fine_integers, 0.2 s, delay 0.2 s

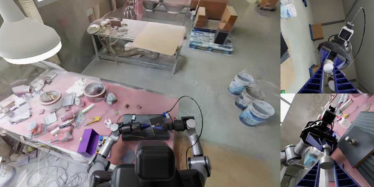R 420 -98 266, 14 97 -21, 59 -25 -77, 26. L 433 -63 265, 17 -98 9, -16 7 99, 20. Camera -73 43 1234, 66 -3 -75, -2 -100 2
42026,-9814,26552,-17544,-4680,-5821,2560,43298,-6274,26486,14832,195,2551,1961

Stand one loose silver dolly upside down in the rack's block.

42028,-9803,26533,-17547,-4691,-5812,1152,43276,-6278,26440,14830,183,2537,4156
